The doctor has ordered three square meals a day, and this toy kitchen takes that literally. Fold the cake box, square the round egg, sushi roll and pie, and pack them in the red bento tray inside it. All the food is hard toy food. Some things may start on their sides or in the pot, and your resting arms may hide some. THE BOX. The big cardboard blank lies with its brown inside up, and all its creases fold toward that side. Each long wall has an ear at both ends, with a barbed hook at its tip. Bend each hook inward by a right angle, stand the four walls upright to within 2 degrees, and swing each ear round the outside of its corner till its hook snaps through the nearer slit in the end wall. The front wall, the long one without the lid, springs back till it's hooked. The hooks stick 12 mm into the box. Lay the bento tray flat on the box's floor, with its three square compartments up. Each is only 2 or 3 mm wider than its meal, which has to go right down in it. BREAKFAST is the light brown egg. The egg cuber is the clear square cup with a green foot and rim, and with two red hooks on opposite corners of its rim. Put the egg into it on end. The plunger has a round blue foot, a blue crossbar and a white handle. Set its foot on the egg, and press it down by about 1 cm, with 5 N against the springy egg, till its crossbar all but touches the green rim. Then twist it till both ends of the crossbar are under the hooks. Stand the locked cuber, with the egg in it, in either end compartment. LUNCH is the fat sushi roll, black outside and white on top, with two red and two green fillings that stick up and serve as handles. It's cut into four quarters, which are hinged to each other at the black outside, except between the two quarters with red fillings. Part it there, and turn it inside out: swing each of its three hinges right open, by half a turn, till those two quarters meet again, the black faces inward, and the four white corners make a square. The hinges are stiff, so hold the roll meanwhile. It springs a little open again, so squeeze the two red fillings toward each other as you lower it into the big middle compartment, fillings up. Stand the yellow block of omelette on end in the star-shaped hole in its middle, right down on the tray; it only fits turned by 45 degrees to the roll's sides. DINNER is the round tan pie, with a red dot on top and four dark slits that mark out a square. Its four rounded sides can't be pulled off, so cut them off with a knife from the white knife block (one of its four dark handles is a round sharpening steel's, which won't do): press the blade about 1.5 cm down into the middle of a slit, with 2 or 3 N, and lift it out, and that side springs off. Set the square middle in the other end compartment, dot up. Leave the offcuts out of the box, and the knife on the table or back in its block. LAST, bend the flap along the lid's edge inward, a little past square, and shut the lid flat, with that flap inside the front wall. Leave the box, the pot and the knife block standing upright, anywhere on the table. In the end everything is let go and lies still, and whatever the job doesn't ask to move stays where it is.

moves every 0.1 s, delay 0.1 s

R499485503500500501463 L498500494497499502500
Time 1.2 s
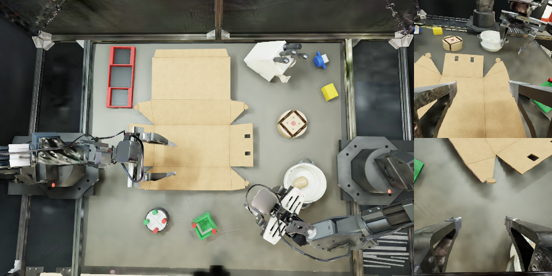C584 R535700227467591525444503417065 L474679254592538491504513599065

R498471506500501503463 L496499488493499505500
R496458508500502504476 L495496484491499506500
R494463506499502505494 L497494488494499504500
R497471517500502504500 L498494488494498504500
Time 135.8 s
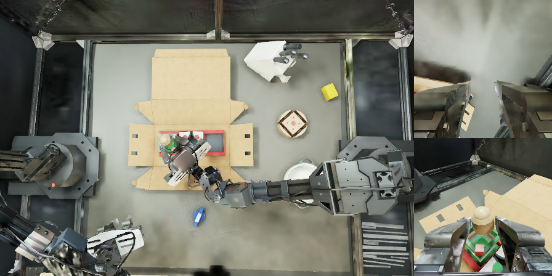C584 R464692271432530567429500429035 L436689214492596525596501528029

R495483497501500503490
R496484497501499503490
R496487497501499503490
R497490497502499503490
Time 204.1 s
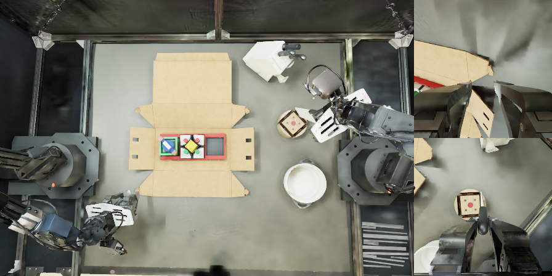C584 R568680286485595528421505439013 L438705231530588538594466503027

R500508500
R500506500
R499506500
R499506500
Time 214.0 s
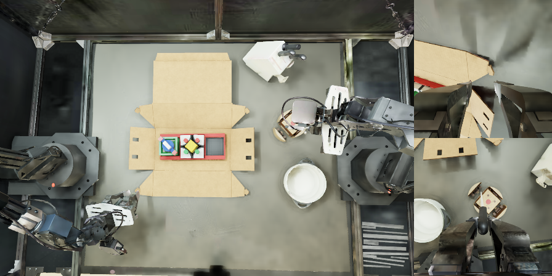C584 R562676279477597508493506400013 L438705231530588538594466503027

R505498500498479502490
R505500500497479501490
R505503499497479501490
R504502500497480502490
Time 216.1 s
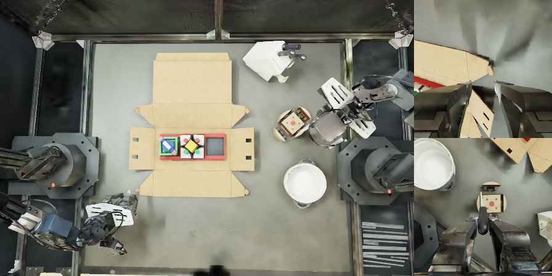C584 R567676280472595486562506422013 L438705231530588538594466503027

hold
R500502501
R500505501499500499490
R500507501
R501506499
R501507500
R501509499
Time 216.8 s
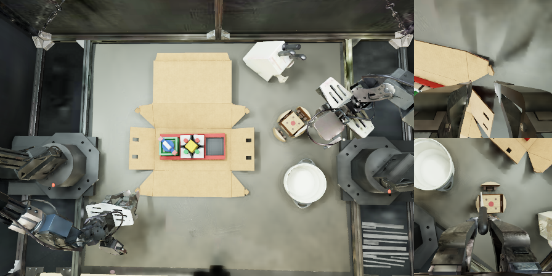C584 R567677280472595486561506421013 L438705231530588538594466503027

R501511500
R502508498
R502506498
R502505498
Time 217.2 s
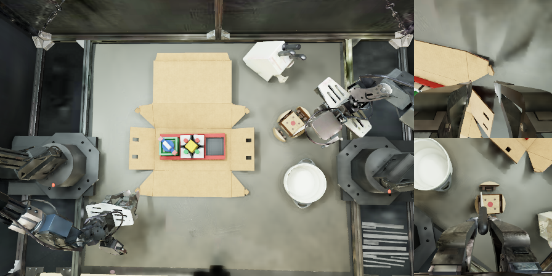C584 R566679281472595486561506421013 L438705231530588538594466503027

R503505498
R503505498
R502504498
R502503499
R502502499
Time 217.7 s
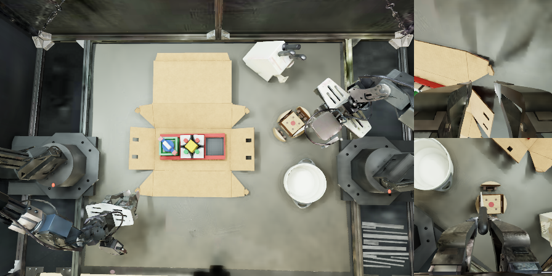C584 R567680280473595485562505421013 L438705231530588538594466503027

hold
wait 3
R500501500
R500503500
R500505500
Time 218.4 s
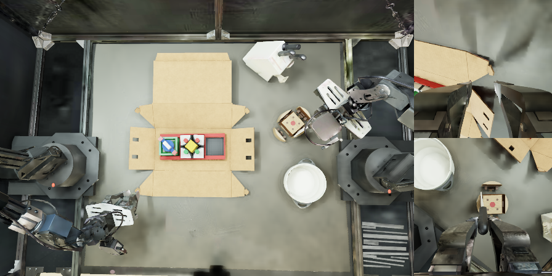C584 R567680280473595485562505422013 L438705231530588538594466503027

R500507500
R500508500
R499507500
R500507500
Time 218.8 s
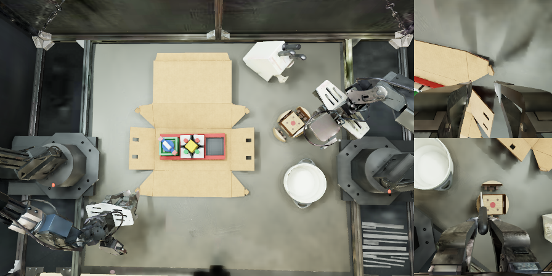C584 R567683280473595485562505422013 L438705231530588538594466503027

R500507500
R500508500
R500507501
R500505501
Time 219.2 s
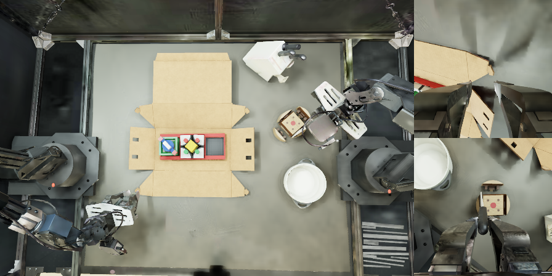C584 R567684280473595485562505422013 L438705231530588538594466503027

R500504500
R500504500
R501504501
R501504501
R501504501
R500504500
R500504500
R501504500
R501503500
R501504500
R501504501
R501504501
R500491502502501501490
R499479503503501502490
R500470502503501502490
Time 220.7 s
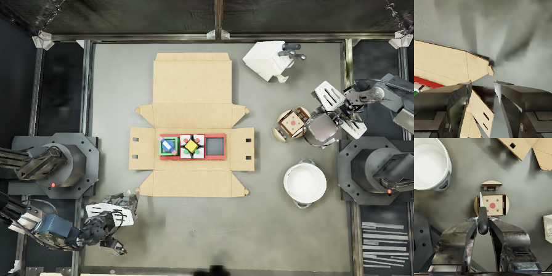C584 R567683280472595486562506421013 L438705231530588538594466503027

R500466502
R489465513501500500490
R479466525500500499490
R479483525
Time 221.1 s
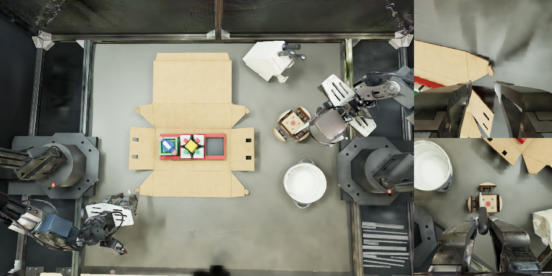C584 R564672284472595486562507422013 L438705231530588538594466503027

R484499518
R489506513500501500490
R491506511
R492504510
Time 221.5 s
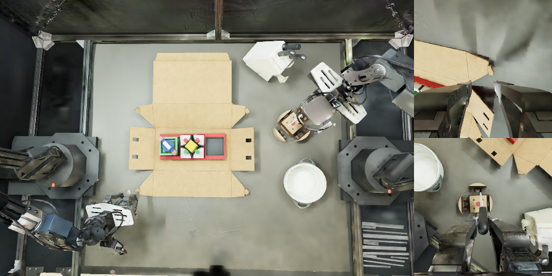C584 R560674288473595485561505421013 L438705231530588538594466503027

R493502508
R494501507
R495501507
R494501507501500500490
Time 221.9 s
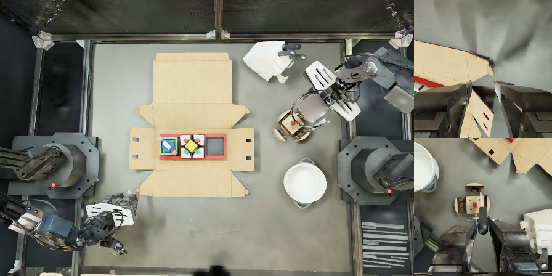C584 R559676289473595485562504421013 L438705231530588538594466503027

R494501507
R495499507
R496498505
R497496504
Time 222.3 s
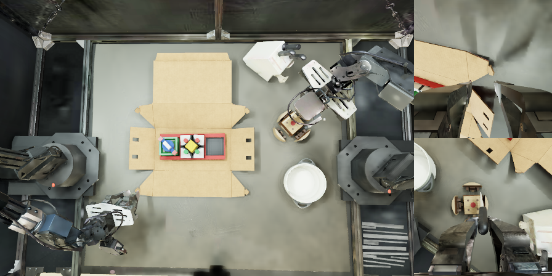C584 R558677290474595484561504421013 L438705231530588538594466503027

R498496503
R498496503
R498496504
R498496503
R499498501
hold
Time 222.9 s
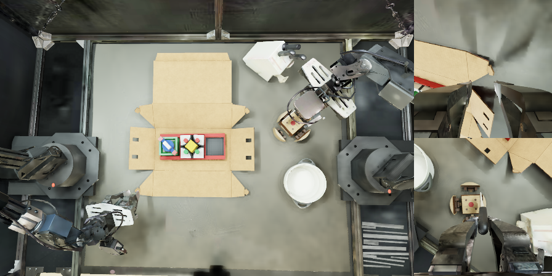C584 R558676291474595485561505421013 L438705231530588538594466503027

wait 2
R500503499498500502490
R499505498497500503490
R501508497496501502490
R502510497496501502490
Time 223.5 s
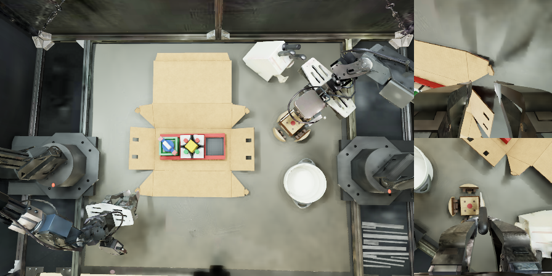C584 R557676291471594484562506421013 L438705231530588538594466503027

R502511496496501501490
R501510497497501501490
R500510499499501501490
R500508500
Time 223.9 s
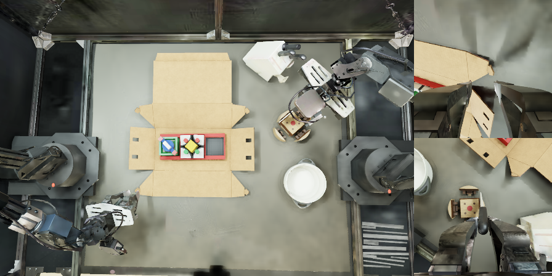C584 R556678291468593483561507421013 L438705231530588538594466503027

R502506499
R503505498
R503505498
R503505497
R503505497
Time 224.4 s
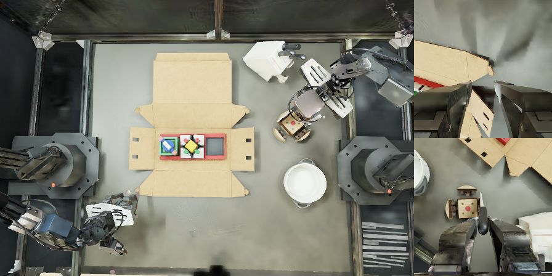C584 R556679292468593484561507421013 L438705231530588538594466503027

R502504498
R501502499
hold
hold
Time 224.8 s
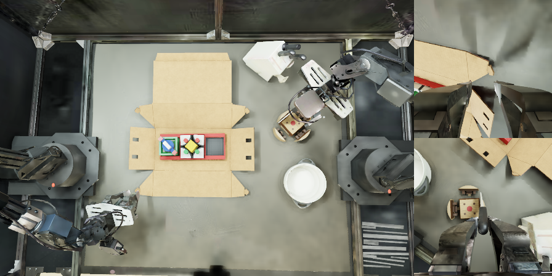C584 R557680291468593483561506421013 L438705231530588538594466503027

hold
R499497502502500498490
R499494504505500497490
R500495503504499497490
R499497500503499499490
R500499499502499499490
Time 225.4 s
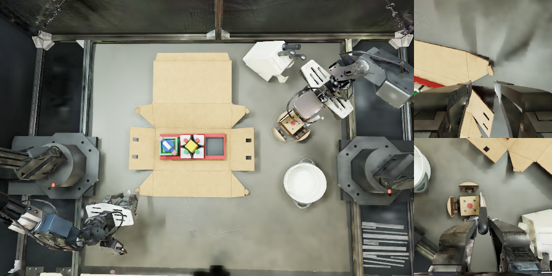C584 R558680292472595485561505421013 L438705231530588538594466503027

R499498499
R499498498
R499498498
R499498499
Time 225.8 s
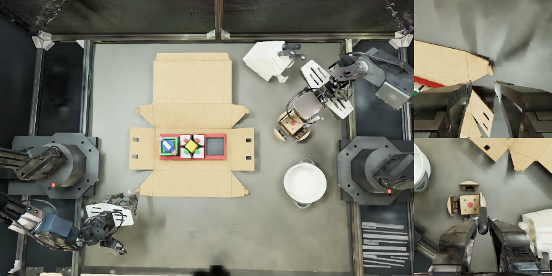C584 R558680292472595485561506421013 L438705231530588538594466503027

R499498499
R499498498
hold
hold
hold
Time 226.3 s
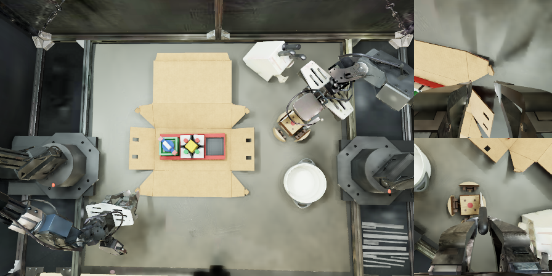C584 R558680291472595486561506421013 L438705231530588538594466503027

hold
R499501501499500501490
R499503500
R499506501
R500508501
R501510501
R501510501
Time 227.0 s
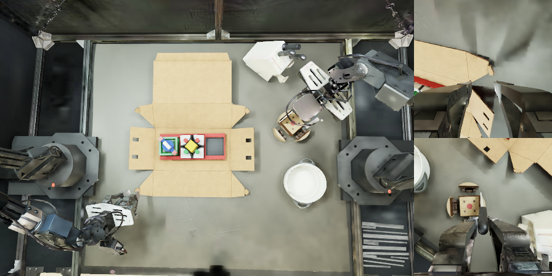C584 R557681291472595486561507421013 L438705231530588538594466503027

R501509501
R501509501
R501510501
R501510501
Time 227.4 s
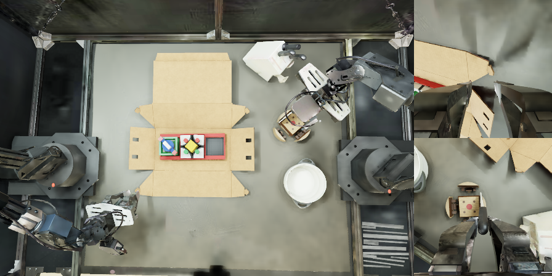C584 R557683291471595486562507422013 L438705231530588538594466503027

R501508501
R501506501
R502504500
R502504500
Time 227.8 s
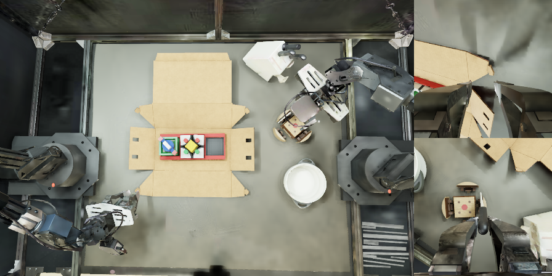C584 R557684291471595486561507421013 L438705231530588538594466503027

R502504500
R502505500
R502505500
R501504500
R501503501
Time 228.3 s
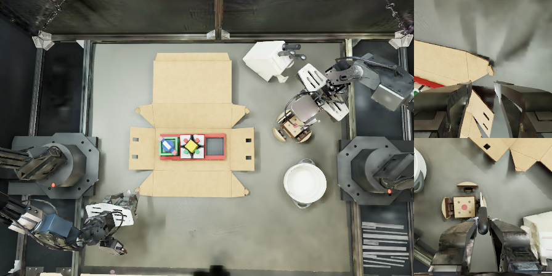C584 R557684291471595486561507421013 L438705231530588538594466503027

R501503500
R501504500
R501504500
R501504500
R499490503501501501490
R497477505502501502490
R497469507502501503490
R497465508502502503490
R501482510497507507490
R504498513492511510490
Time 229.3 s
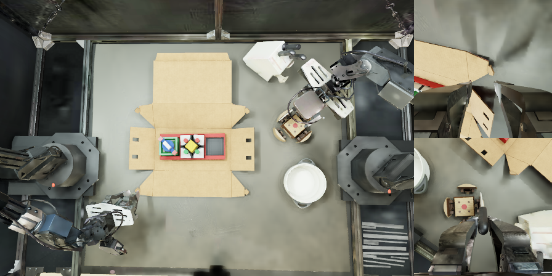C584 R557677292468594485560508420013 L438705231530588538594466503027

R506505517490514513490
R505507518489515514490
R503505517488515515490
R502505516487514515490
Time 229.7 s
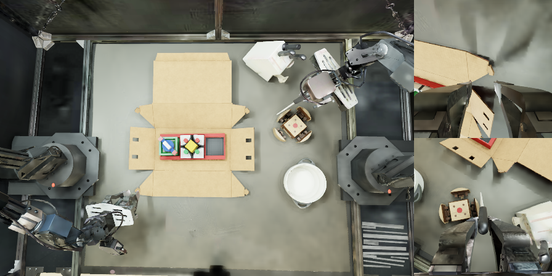C584 R559679298451585481544506410013 L438705231530588538594466503027

R502505516487513515490
R503505515487513514490
R503506515486512514490
R503506514485512514490
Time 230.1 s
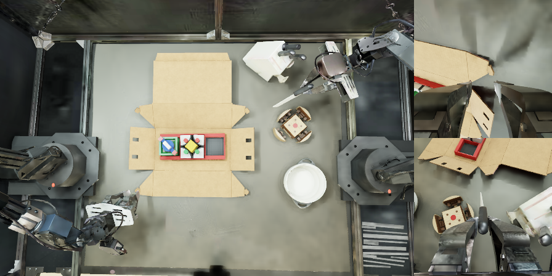C584 R560682304434572477530497405013 L438705231530588538594466503027

R502508514485511514490
R502507514485510515490
R502509512484509515490
R503509512484509514490
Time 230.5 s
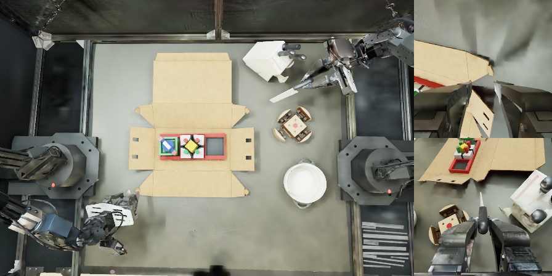C584 R562686309421555474519483403013 L438705231530588538594466503027

R502510512484508514490
R501509512485507514490
R501514508485506513490
R501517505486505512490
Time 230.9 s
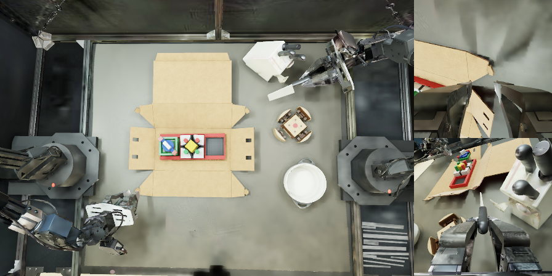C584 R562692312411537473514466407013 L438705231530588538594466503027

R501515502489503509490
R500506502495501505490
R500499503
R500495503
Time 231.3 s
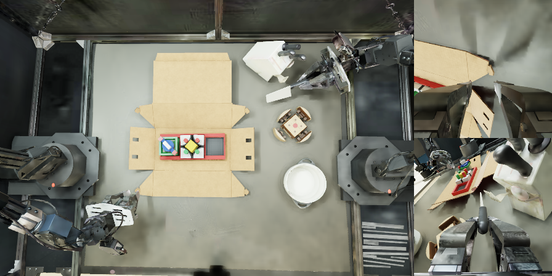C584 R563697312408528472514457411013 L438705231530588538594466503027

R501495503
R501500504
R500504505503500502490
R500508504
R500508503
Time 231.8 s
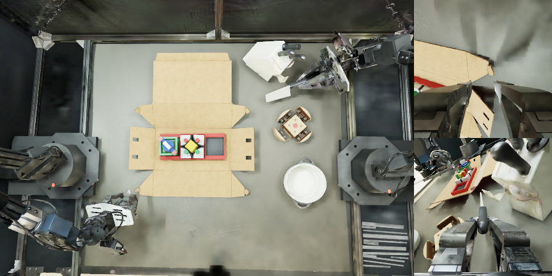C584 R562699312408527472515459410013 L438705231530588538594466503027

R501507502
R501506502
R501505502500501500490
R501505502
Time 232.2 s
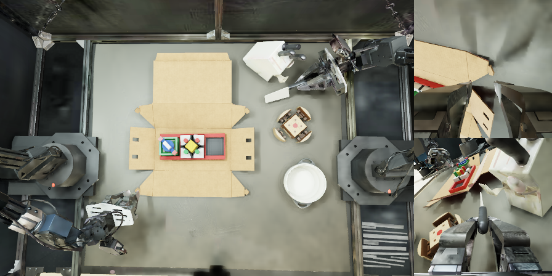C584 R562702312408527472515459410013 L438705231530588538594466503027

R501505501
R501503501
R500502501
hold
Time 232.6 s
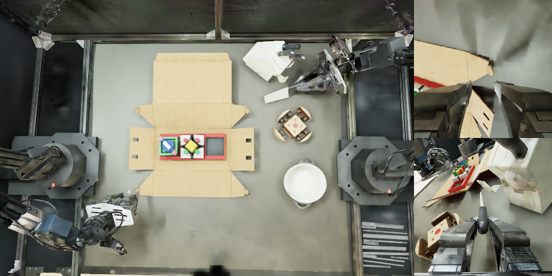C584 R563703312408527472515458410013 L438705231530588538594466503027

hold
hold
hold
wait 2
R501501500500499500534
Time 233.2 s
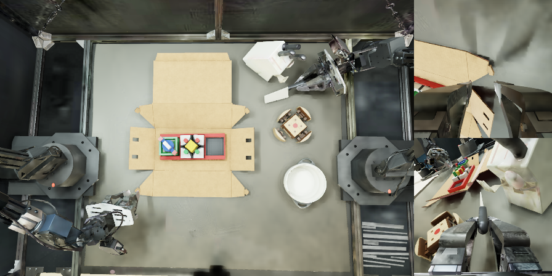C584 R563703312408527473515458410013 L438705231530588538594466503027

R501501501500500500534
R500499500500500500526
R500498499500500500507
R500498499
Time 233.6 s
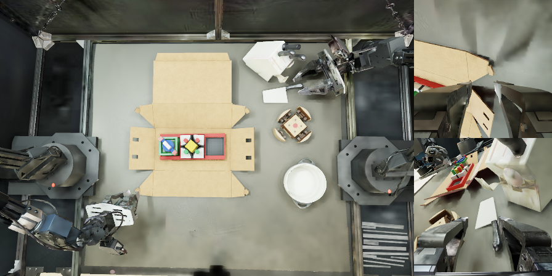C584 R563704313408528473514459410045 L438705231530588538594466503027

R500498499
R500498499
R500498499
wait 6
R500488499
R500477498
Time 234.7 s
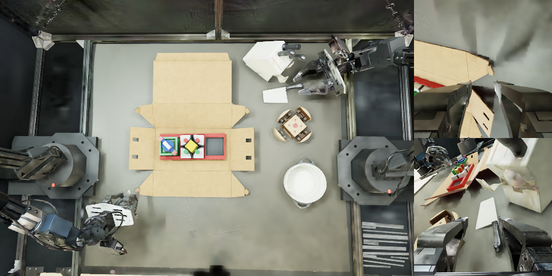C584 R563702313408528473514459410045 L438705231530588538594466503027

R500465498
R500459497
R500462495500502492500
R501468492500505485500
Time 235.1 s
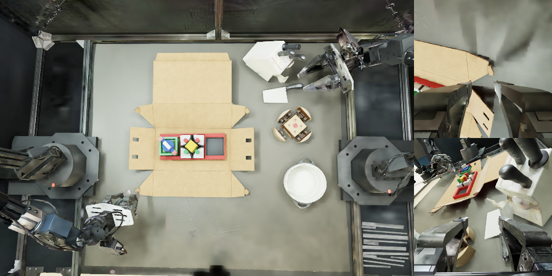C584 R563689312408530474512458410045 L438705231530588538594466503027

R500475488500507480500
R499481483500507479500
R499487479501509479520
R500492477501509479520
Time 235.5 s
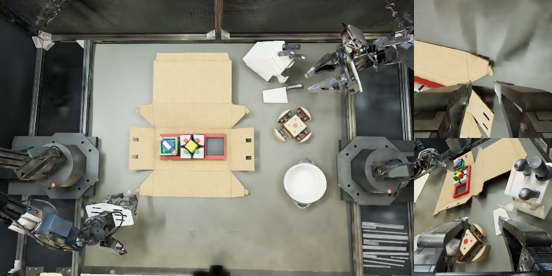C584 R564680306416552483491456410053 L438705231530588538594466503027

R500498475501510480511
R501501475502511481500
R501505475503512481500
R501509475503512481500
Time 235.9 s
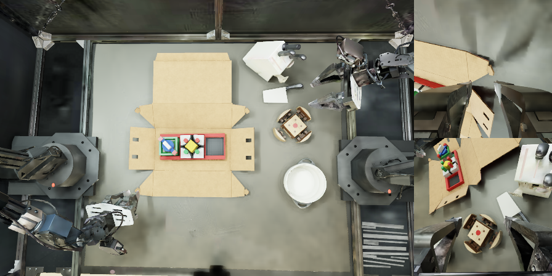C584 R564678297429570496467462413064 L438705231530588538594466503027

R501514477503512482500
R502518481504513482500
R501523486505513482500
R501525489507513482500
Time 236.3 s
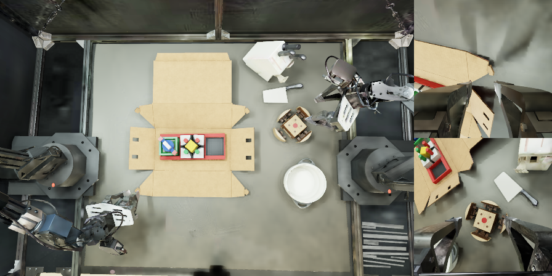C584 R566683288447584508445473421064 L438705231530588538594466503027

R501530494507512482500
R500531497507511483500
R499523501506506488500
R498521502506503491500
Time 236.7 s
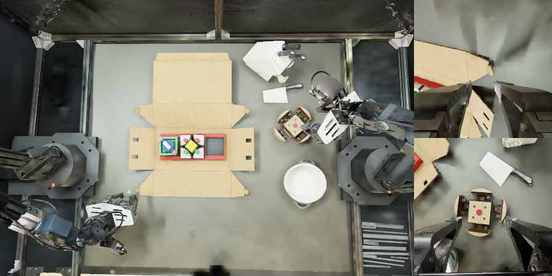C584 R566692284465591520429489430064 L438705231530588538594466503027

R499520504505504492500
R497519503504503493500
R497517502504502494500
R497514502503501495500
